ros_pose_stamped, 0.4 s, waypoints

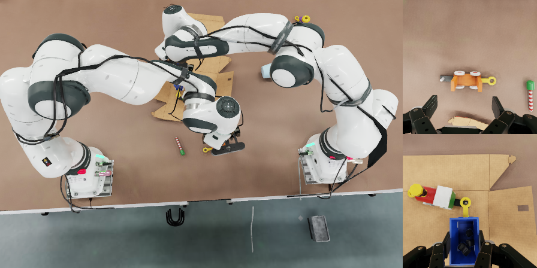R 365 100 71, -26 3 -96, 17 98 -1, 47. L 44 -66 109, 0 0 -100, -14 99 0, 89. Camera -255 16 1139, 31 0 -95, -6 -100 -1
right_pose: {position: {x: 0.3650, y: 0.1000, z: 0.0710}, orientation: {x: -0.087, y: -0.987, z: -0.004, w: 0.134}}
right_gripper: {position: 0.0466}
left_pose: {position: {x: 0.0436, y: -0.0660, z: 0.1094}, orientation: {x: -0.072, y: 0.997, z: 0.002, w: 0.003}}
left_gripper: {position: 0.0890}

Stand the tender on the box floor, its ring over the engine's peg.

right_pose: {position: {x: 0.3661, y: 0.1007, z: 0.0702}, orientation: {x: -0.087, y: -0.987, z: -0.004, w: 0.133}}
right_gripper: {position: 0.0071}
left_pose: {position: {x: 0.0433, y: -0.0660, z: 0.1093}, orientation: {x: -0.072, y: 0.997, z: 0.002, w: 0.002}}
